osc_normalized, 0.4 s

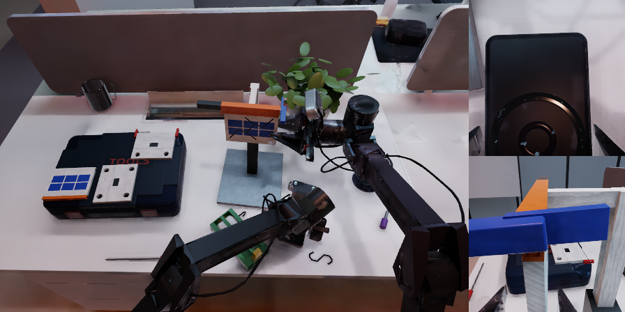R 488 -59 293, 7 100 -1, 100 -7 -1, 33. L 381 -127 38, 46 -11 -88, -27 -96 -2, 70. Camera 4 -4 815, 61 6 -79, 5 -100 -3

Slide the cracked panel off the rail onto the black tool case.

[-0.001, 0.022, -0.008, 0.000, 0.000, 0.000, 0.27, -0.006, -0.013, -0.080, -0.006, -0.005, -0.010, 0.33]
